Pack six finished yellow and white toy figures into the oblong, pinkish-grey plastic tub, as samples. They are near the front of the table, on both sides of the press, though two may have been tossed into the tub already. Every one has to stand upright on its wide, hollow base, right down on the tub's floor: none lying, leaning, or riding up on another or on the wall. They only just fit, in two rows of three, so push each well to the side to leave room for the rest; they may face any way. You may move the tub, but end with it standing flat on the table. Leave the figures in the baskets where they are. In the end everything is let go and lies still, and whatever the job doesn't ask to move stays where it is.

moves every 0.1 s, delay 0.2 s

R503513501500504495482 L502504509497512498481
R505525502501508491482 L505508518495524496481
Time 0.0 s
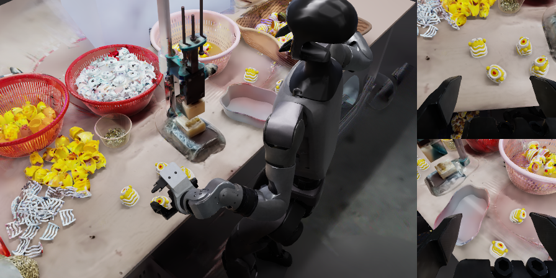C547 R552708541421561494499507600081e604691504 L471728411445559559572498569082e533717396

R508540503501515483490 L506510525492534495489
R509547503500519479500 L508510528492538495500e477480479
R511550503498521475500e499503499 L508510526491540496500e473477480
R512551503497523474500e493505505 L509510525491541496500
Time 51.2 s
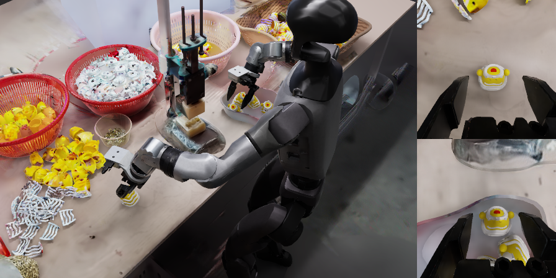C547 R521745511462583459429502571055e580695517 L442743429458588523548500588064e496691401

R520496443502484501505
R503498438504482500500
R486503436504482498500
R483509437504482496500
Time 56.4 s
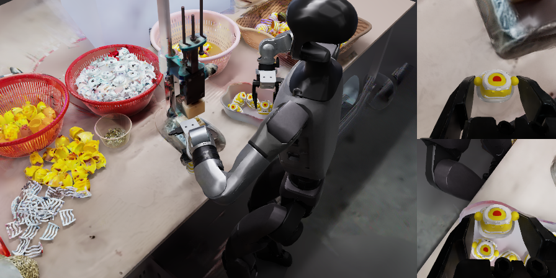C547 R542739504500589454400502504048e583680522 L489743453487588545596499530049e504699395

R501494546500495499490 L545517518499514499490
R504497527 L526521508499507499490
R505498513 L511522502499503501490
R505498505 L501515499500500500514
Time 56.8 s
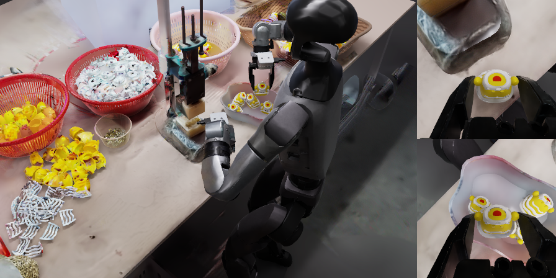C547 R540736521505589454400501493048e575684523 L507746462498588547600498507049e505705401

R501497503e500489502 L501508500500500500510
R501497503e500489502 L502502500500499499507
R502497503
hold
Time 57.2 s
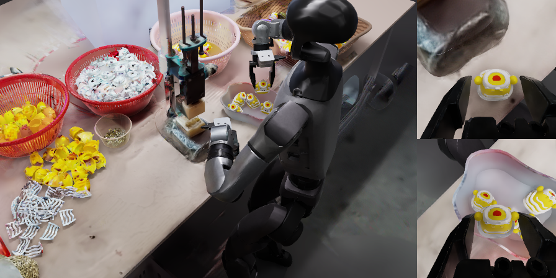C547 R541736523507589454400503491048e574683524 L508751462498589546600500505058e506706402

R498497502
R499498502 L502500500
hold
hold
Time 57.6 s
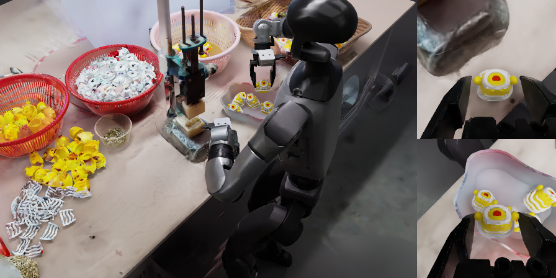C547 R542736523506588453400503493048e574682524 L508751462498589546600500506058e506706402

hold
hold
R500500492 L500487500
R501500484501498500490 L500474500
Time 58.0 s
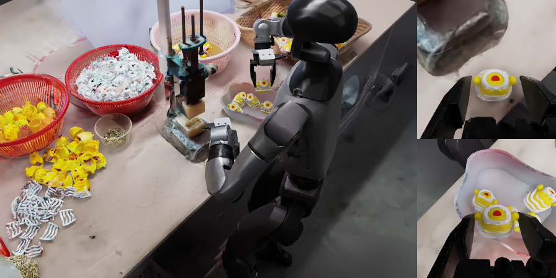C547 R542736523506588453400503493048e574681524 L508751462498589546600499506058e506706402

R502500476501497500490 L495471488502498500500
R502502473501496500490 L488476476504495500500
R502502473501496500490 L482481468504493502500
R502503474501496499490 L483481472507492502500e510469457
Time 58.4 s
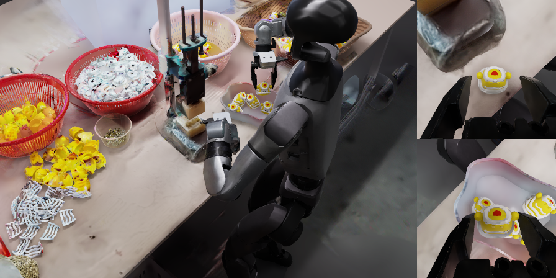C547 R542735518505589454400502492048e577678524 L507745459497589546600499509058e506704400

R502504476501497499490e502491500 L481482472508490503500e516465457
R502505476500497499490e501493500 L478483471509489504500
R504504483 L482485485509493504500
R504510486 L479483484508493506500
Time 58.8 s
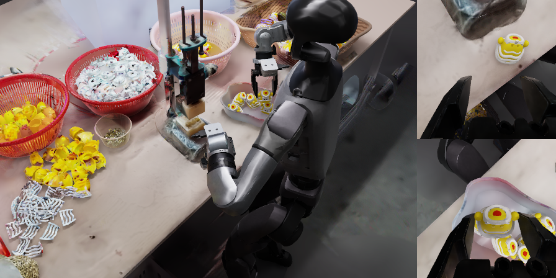C547 R542736510507589455401502489048e579676524 L502741445493587548598497521058e510694384

R503515491 L478483480508491505500
R503519491501498499490 L475483469507489506500
R502514493 L476483485508493508500
R502516496 L473480488508495510500
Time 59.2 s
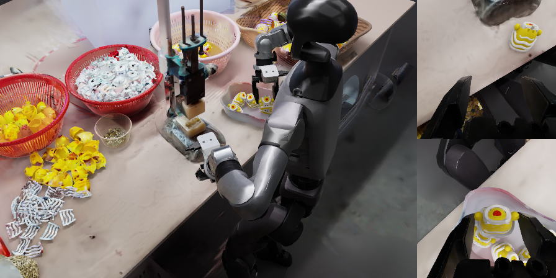C547 R543739506508589454401502488048e578676524 L499738434487585551594495533058e517682376

R502518498 L474481487507495509500
R502519499 L476485480504494507500
R502516501 L475484485504496508500
R502511499 L484490489502498506500
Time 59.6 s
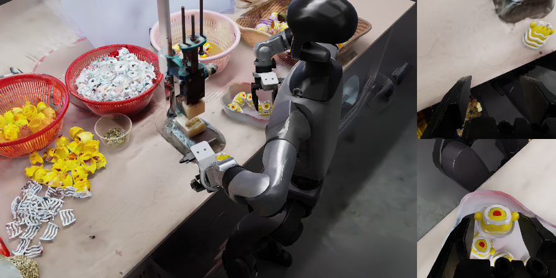C547 R543744504508589455401502487048e577680523 L494735427479581555591495542058e524674372

R503510499 L489494489501499504500
R503510499 L491495490500499503500
R503510498 L492496488
R502508498 L492497490499499502500
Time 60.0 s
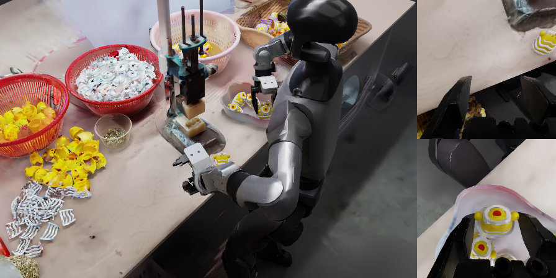C547 R543747505508589455401503487048e577682523 L489732423473577557589498545058e528675370

R502507498 L494498491499499502500
R502507498 L494498491499498502500
R502506499 L495499492
R503506498 L496499495
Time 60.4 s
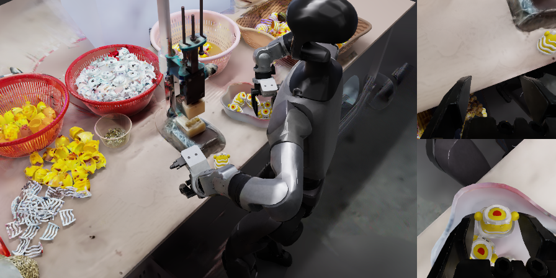C547 R543750505508589455401503487048e576684523 L488731421471577557588498547058e530675370

R503506497 L498500496
R503505496500499500514 L498500497
R503504497500499500506 L499501497
R502503498 L499501498
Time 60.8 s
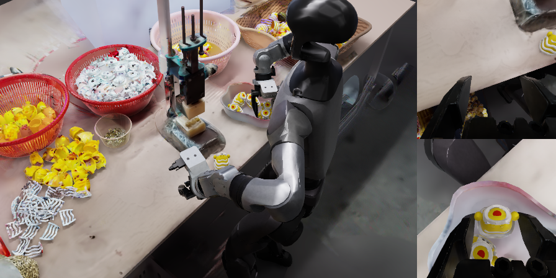C547 R543751504508589455401503487049e576684523 L487730420470576557588499548058e531675370

R502502498 L499501498
R502502498
R502502498
R502502498
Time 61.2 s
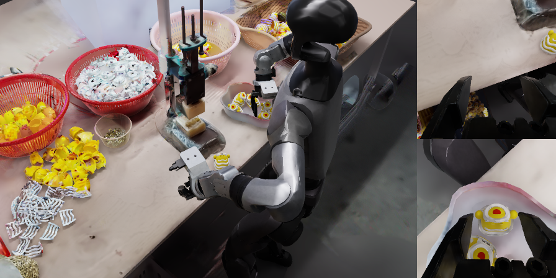C547 R543752504508589455401502487054e576685523 L487730419470577556588500548058e531675370

R501501498
hold
hold
hold
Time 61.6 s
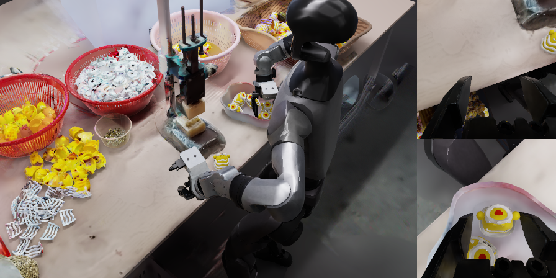C547 R544752504508589456401503487054e576685523 L487730419470577556588500548058e531675370

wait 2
R500487500
R500475500
R493468487501501501500
R485469473502502501500
